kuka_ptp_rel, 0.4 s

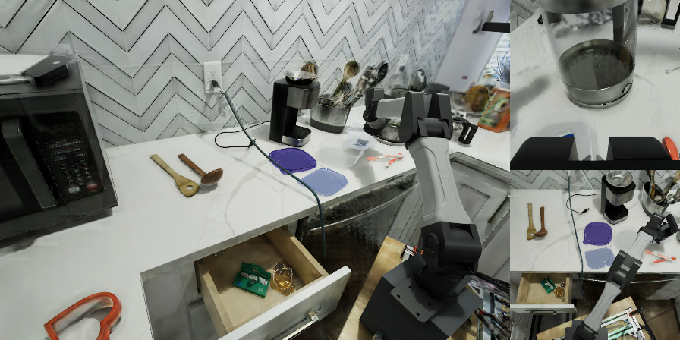R joints -34 147 126 -15 35 29, 497 -430 62, 23 -85 -48, -97 -21 -10, 4. Camera -73 503 474, 72 -44 -53, -49 -87 5

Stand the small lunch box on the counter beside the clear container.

PTP_REL {A1 0.05, A2 0.01, A3 -0.23, A4 0.09, A5 0.05, A6 0.02}
GRIP(0.0)
